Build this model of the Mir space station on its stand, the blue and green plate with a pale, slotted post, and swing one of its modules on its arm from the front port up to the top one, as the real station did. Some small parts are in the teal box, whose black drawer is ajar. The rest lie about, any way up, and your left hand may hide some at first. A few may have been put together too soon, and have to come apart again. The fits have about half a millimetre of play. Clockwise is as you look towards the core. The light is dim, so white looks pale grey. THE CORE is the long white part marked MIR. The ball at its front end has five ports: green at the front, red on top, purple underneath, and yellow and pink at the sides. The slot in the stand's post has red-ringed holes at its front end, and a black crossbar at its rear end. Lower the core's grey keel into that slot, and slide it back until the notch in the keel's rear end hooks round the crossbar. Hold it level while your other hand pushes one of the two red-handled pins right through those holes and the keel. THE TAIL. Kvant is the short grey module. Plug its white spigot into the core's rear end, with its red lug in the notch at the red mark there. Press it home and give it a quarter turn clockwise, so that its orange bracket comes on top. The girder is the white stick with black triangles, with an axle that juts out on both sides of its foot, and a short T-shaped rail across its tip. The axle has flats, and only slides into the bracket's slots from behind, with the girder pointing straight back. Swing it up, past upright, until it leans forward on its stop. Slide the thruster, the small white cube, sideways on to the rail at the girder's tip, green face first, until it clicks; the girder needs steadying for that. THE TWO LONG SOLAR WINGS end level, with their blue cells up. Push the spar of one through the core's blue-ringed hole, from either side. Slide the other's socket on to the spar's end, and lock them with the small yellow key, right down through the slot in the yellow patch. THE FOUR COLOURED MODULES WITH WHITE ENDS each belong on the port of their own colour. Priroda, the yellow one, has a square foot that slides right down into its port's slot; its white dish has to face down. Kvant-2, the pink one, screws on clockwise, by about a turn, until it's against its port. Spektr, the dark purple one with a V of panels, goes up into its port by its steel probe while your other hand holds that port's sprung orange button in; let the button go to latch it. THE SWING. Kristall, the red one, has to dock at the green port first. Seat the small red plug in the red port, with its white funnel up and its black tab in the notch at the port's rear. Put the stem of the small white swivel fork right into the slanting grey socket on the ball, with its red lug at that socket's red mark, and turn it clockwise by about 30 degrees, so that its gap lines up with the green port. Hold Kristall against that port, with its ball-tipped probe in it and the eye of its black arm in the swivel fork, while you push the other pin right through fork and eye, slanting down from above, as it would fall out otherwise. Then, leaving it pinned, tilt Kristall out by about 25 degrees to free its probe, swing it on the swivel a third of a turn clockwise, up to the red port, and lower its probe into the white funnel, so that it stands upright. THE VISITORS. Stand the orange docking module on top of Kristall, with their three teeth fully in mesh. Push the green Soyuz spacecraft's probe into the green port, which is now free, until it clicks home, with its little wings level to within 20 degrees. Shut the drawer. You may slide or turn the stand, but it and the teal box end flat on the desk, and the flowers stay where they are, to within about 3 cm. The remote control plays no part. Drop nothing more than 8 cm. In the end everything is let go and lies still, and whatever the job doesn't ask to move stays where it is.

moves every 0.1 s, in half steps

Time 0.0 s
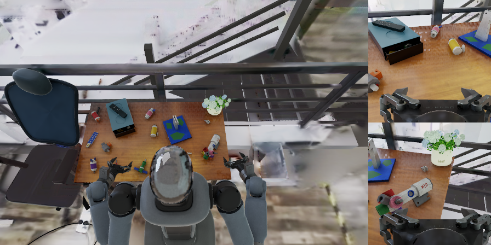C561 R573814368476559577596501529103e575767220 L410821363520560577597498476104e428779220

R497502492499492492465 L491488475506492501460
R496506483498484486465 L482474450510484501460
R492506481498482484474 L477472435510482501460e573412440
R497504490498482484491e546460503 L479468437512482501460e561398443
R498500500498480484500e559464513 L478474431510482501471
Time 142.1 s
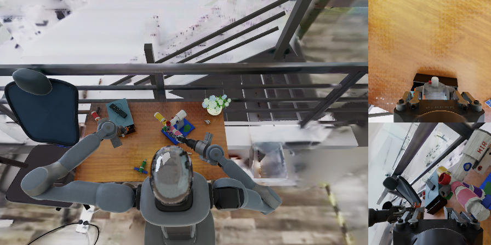C561 R482787388420533550548585521038e607787292 L404806400499592539409516460042e353723299

R514496500513494493500e530466503 L538468521506510499490e502508518
R518494500517492490500e539456507 L548466522506512499490
R526498503520492486500 L559456527508516497490
R514496500513494491500 L540468519506510499490
R516496500513496493500 L542472519506510499490
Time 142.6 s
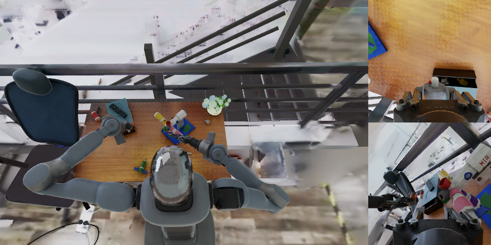C561 R486785388420532550553577535038e614779292 L415799405504590543406519470042e354723304

R520496500517492490500 L554468522508512499490
R524496501520492488500e536446504 L565460528510516497490
R516498502513496493500e529456507 L544474517506510499490
R516500502511494491500 L545480515506510499490
R520496502517492490500 L560482517508512499490
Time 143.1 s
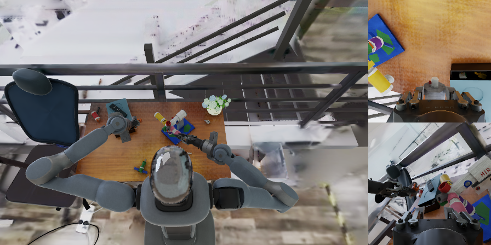C561 R491784388419531550556567549038e620769292 L428793409510587548404521481042e355721311

R526494505520494488500 L574478521510514497490e513506544
R516500500511496491500 L549486512506510499490e509510529
R514498500513496491500 L547488512504510498490
R518496500517492490500 L558484517506512499490
R522494501520492488500 L572480520510514497490
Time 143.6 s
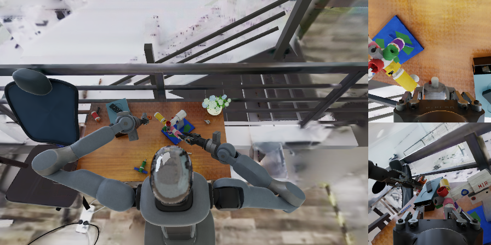C561 R495783388419531550558553562038e624761291 L443790413517584552403524493042e358721320

R518498504513496491500 L545488513506508499490
R516500500511496493500 L547488510504510498490
R520496502517494490500 L560482517508512499490
R526498503520492488500 L572480522510514497490e523512547
R516498502511494493500 L547488514506510499490e515516530
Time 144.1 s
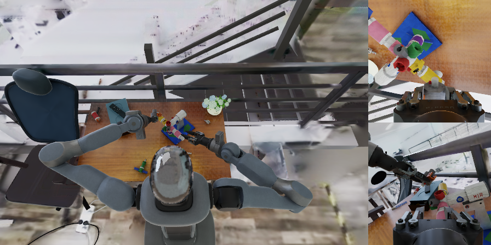C561 R500781389419530550558539571038e627753290 L456787416523581555403525503042e362721329

R518500502511496491500 L545488513504508498490
R520496500517494490500 L558484519506510499490
R524498501520492488500 L572480520508514497490
R516502502513496491500 L545486513506510499490
R518500502513496491500 L545486515506508499490
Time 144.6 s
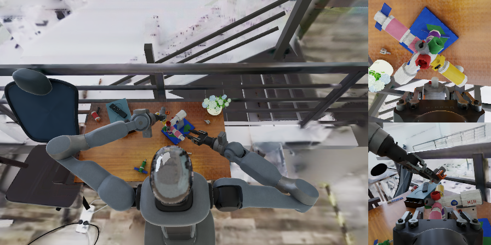C561 R504781389419530550557524578038e630742290 L470784420529577556404526514042e368721338

R520496500517494490500 L560482519508512497490
R524498503520492488500 L574480521508514497490e531518544
R516500502511494491500 L545486515506508499490e521518529
R518500502511496491500 L545488513504508498490
R520496500517494490500 L558484519506512497490
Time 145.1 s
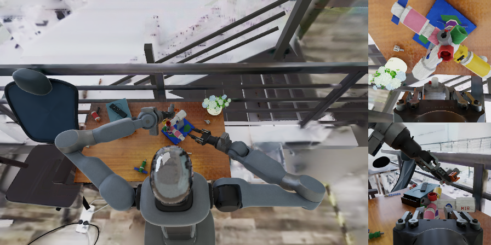C561 R509779390419529550554507584038e631730292 L485780423536573557407526525042e374723346

R524500501520492488500 L572480520508514497490
R516502500511496491500 L543486515506508499490
R518504500511496491500 L547486514506508499490e525514525
R520498500517494490500 L560482519508512499490e533518532
R526500503518492486500 L572482519508514497490
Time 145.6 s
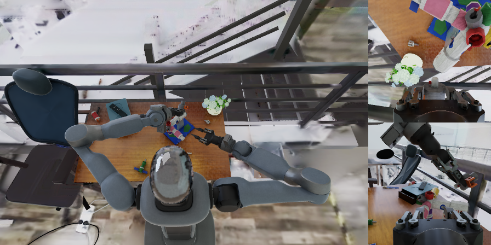C561 R514778390418529550549489587038e631715295 L500777427543569558411525537042e381725354

R518500502511496491500 L545486515504508496490
R518498502513496491500 L545488513504508498490
R520496502517494490500 L560482519508512499490
R526496505520494488500 L572480519508514497490
R518498504513496491500 L543486515504508498490
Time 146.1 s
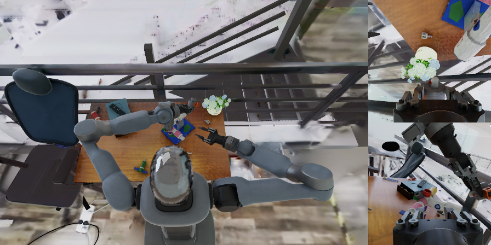C561 R518777390418529550543474586038e629706297 L513774430550565557415525546042e389725360

R524496505517494490500 L515494508e511512507
R532492504528490485500 L503494506e502512502
R541494507530492481500 L502496502
R539494507530492481500 L502496502
R533492512532490482500 L502496502
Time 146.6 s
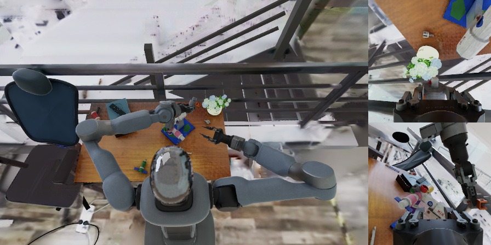C561 R525776390418528550531450581038e627698296 L515773431551565556415525547042e390727361

R528490519532490482500e506514483 L502496502
R517486530532490484500e512536483 L502496502
R508484537532492484500 L502496502
R503484541532492484500
R501482540532490484500
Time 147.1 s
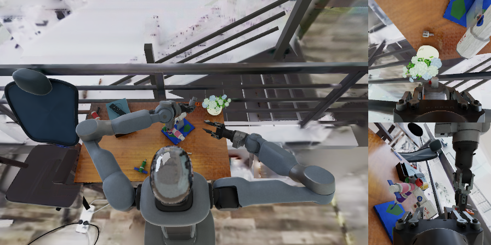C561 R528773397418528549511423562038e630707293 L515773431551565557415525547042e390727361

R503484541532490482500
R503484541532492484500
R504482539532490484500
R504484539532490484500
R503480543534492484500
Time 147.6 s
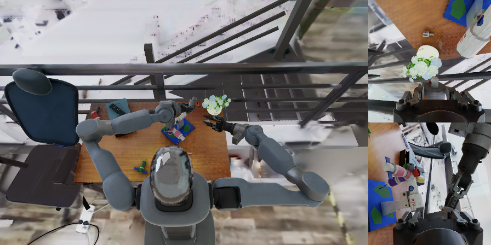C561 R528770406417527549492408537038e631727293 L515773431551565557415525547042e390727361

R503482541532492484500
R504480539532490484500
R503480541534490484500
R503480541534492484500
R502482538532492484500
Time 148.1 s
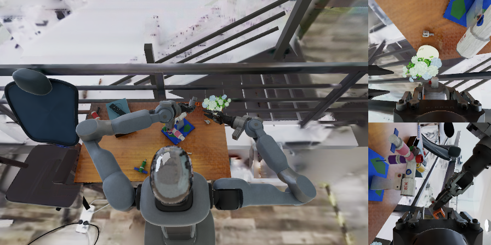C561 R529767415417526550474404507038e629747297 L515773431551565557415525547042e390727361

R502482538532490486500
R502480538532490486500
R503482541532492484500e490518535
R502482538532492484500e494504536
R502484536532490484500
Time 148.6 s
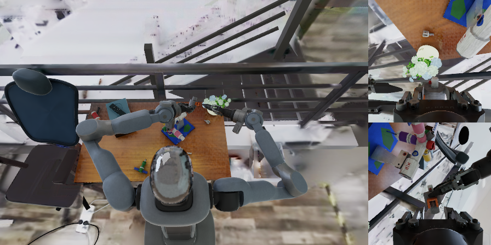C561 R529764424417525550460412476038e625755305 L515773431551565557415525547042e390727361

R500484536532490484500
R490492531519496492500e492502531
R481496524506498499500e501484526
R482504514
R486500515504500498500
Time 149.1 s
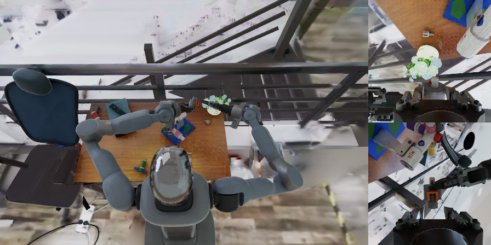C561 R526763430416524549456418464038e623757312 L515773431551565557415525547042e390727361

R487504511
R489502509e507474513
R491502507e511466511
R495502507502500498500
R491502507
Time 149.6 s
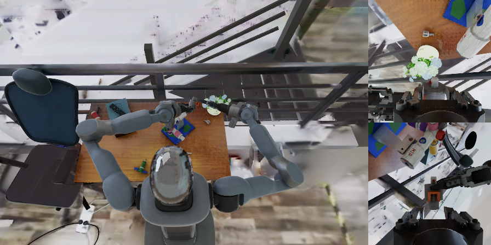C561 R523764432416523550455419463038e624754314 L515773431551565557415525547042e390727361

R491500507
R496500504e503482508
Re505480505
hold
hold
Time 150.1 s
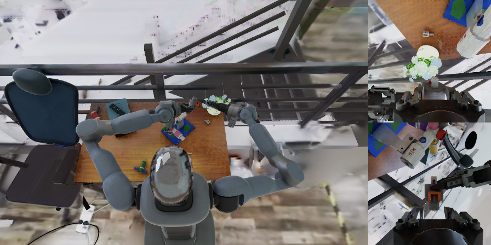C561 R523764433416523550455419463038e624753315 L515773431551565557415525547042e390727361

hold
R487502507504498500500
R477504511504498502500
R479506510
R487504511e498490514
R489504511e500486514
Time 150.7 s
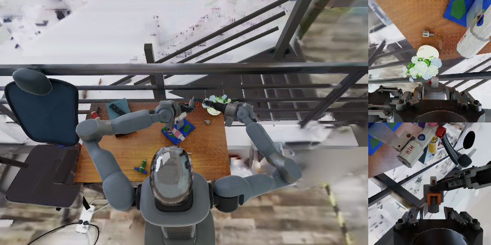C561 R518765435416521549456419461038e622754318 L515773431551565557415525547042e390727361

R487504507502500500500
R491504505
R489504505
R491504505e501488510
R489504507e501484512
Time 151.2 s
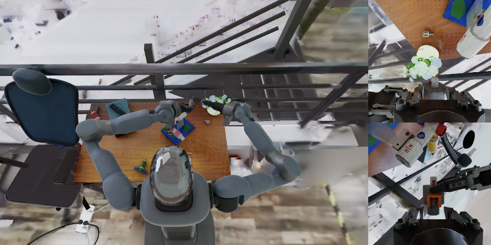C561 R516766436416521550457419460038e622753321 L515773431551565557415525547042e390727361

R491504507
R494502503
R496502502500500500462
R500502502500500500462
R500502500500500500473
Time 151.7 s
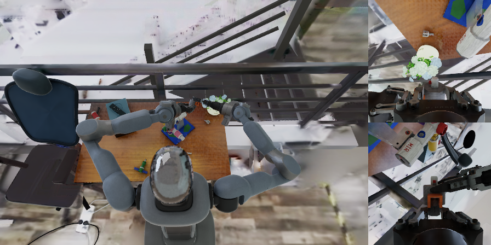C561 R515766437416521550457419460024e622752322 L515773431550565557415525547042e390727361

R498500500500500500477
R498500500500500500477
R500500500500500500477
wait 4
L500500500500500500514
L500500500500500500512
L500500500500500500510
hold
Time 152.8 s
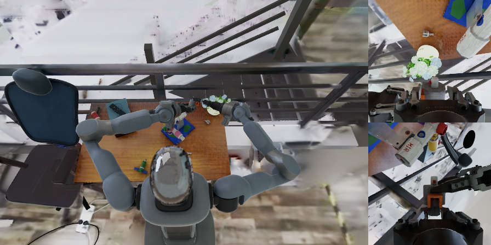C561 R515766437416521550457419460024e622752322 L515773431550565557415525547052e390727361

hold
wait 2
L491488489
L480476478
L475468473
L475468471
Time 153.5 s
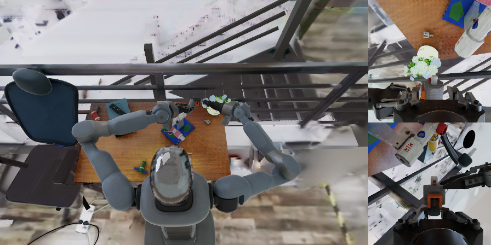C561 R515766437416521550457419460024e622752322 L512769428550565557415525547052e387725359

L486482482
L495492493
hold
hold
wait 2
R501524510493506509490 L478512518499492490500
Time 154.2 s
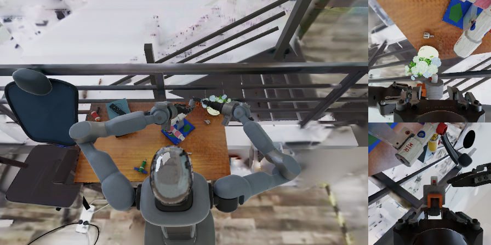C561 R515766438416520550458418461024e621753322 L510767426551564557415526547052e385725357

R502548520486514520490 L457524537496484479500
R503546512488510517490 L463528528494488485500
R503544512488510517490 L465526528494490485500
R505546523487514523490 L459526538494486479500
R502544514488510517490 L460526534495486487500
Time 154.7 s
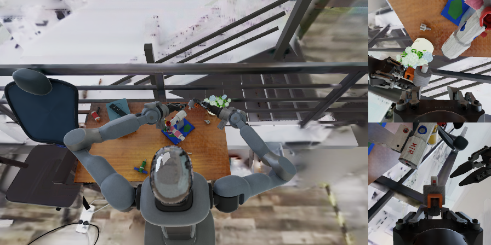C561 R515777442419512557469408475024e619759321 L500772434554559561416541535052e377732350

R504544515488510517490 L464524530496488485500
R507546523487514523490 L457524537494486479500e477540471
R504546515488510517490 L458528533495488487500e483534476
R504546515488512515490 L464522532496488485500
R506544521488516521490 L459522538494486479500
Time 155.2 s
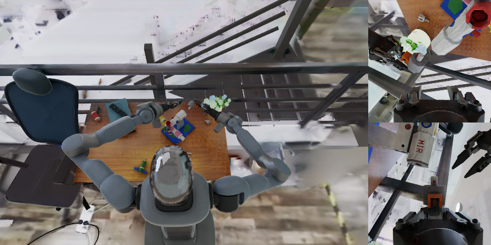C561 R516786446424506564481403485024e616765321 L493776441556553564419552527052e373738345

R501544512488510517490 L458526533494486485500
R503540512488508515490 L482514514499494494500
R506534517490510517490
R503540512490510517490
R503526508493508511490
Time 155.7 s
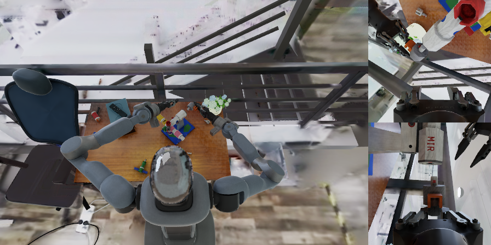C561 R516797450429501571496400498024e612773320 L487779445555551566421558521052e372740342

R496512498498504504490
R491502491
R484502486
R485502488500500502490
R487502488
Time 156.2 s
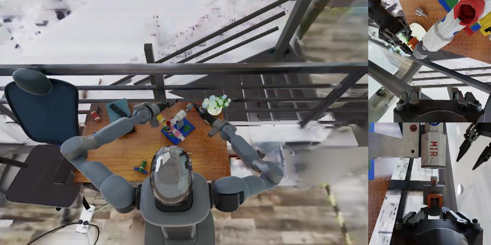C561 R514798448431501572497400498024e611775319 L487780445556551566422558521052e372740342

R489500491
R489500491
R491502491
R491502491498500502490
R495500495e497508494
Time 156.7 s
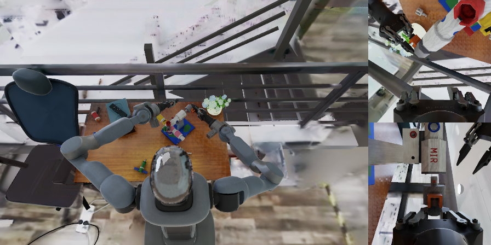C561 R513798446431500572498400499024e611775319 L487780445556551566422558521052e372740342

hold
hold
hold
hold
R498502500
R498504500
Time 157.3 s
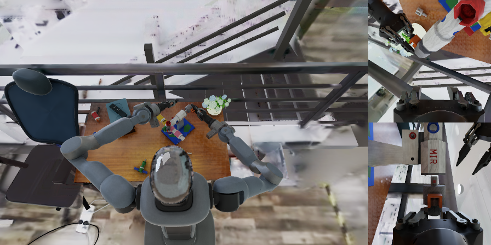C561 R512798446431500572499400499024e610776318 L487780445556551566422558521052e372740342

R496504500
R496502498
R496502496
R495502493
R493502493
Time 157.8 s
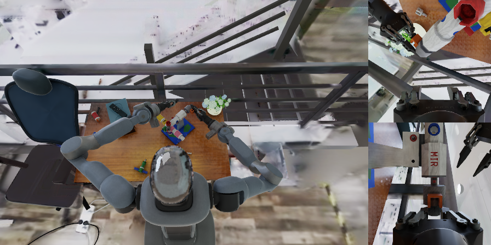C561 R511799445431500572499400499024e610776318 L487780445556551566422558521052e372740342

R491500491
R493500493
R493500491
R493500491
R491500491
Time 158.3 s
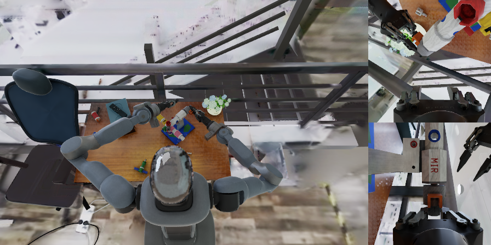C561 R509799444431500572499400499024e610777317 L487780445556551566422558521052e372740342

R493500493
R495500493
R495500493
R495500493
R495500493
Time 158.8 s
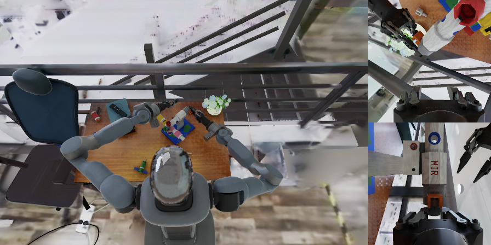C561 R508799443431500573499400499024e610777317 L487780445556551566422558521052e372740342

R495500495
R495500495
R495500495
R495500495
R495500495
R495500495
R495500495
R500500500
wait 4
R500502500491502491490
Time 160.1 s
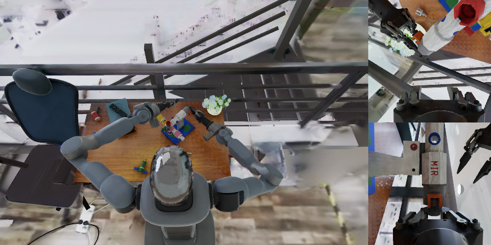C561 R508799443431502573498400501024e611776317 L487780445556551566422558521052e372740342

R500502500482502482490
R498500498478502477490
R500500498478502477490
R498500498478500479490
R498500498478500479490
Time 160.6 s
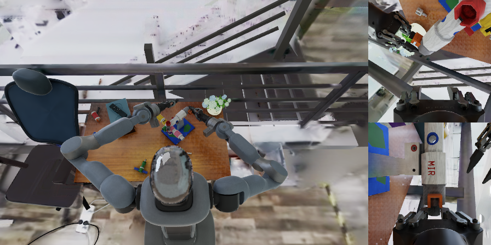C561 R508800443435529570479404520024e614770321 L487780445556551566422558521052e372740342

R498500498478500477490
R500500498478500477490
R498500498478500479490
R498500498478502479490
R498500500478502479490
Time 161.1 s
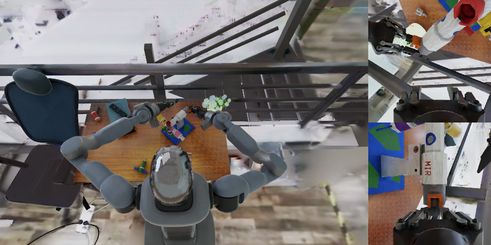C561 R509800442443552563463415537024e613765328 L487780445556551566422558521052e372740342

R498500500478500479490
R498502500478500479490
R498502498478500479490
R498502498476500479490e463492554
R498502498476502479490e457490555
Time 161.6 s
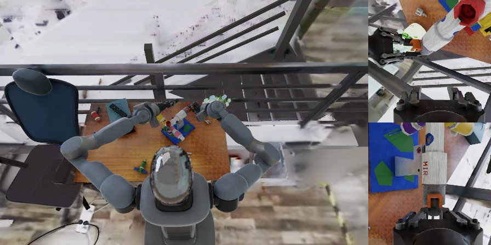C561 R509800442457575550446434553024e605761343 L487780445556551566422558521052e372740342

R498502498476502481490
R498502498476500481490
R498502498476500479490
R498502498476502479490
R498502498476502479490e459442556
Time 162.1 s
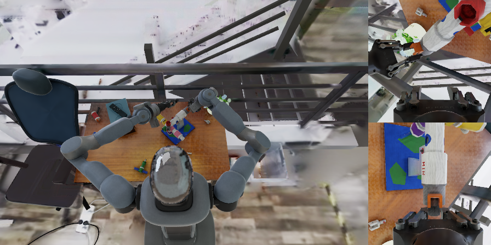C561 R509801442474590533436458564024e593754357 L487780445556551566422558521052e372740342

R500502498476502479490e460432554
R500502496476502479490
R500502496476502479490
R500502496476502479490e446420546
R500502496474502479490e445390544
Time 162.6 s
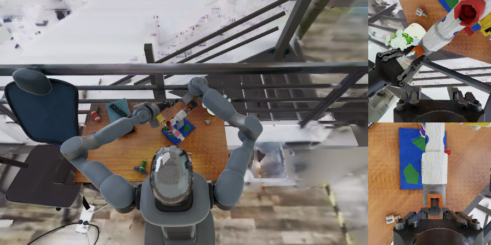C561 R509801442492599514431484570024e581738369 L487780445556551566422558521052e372740342

R500502496476502477490
R500500496476502477490
R500500496485502488490e448436518
R500500498495502495490
hold
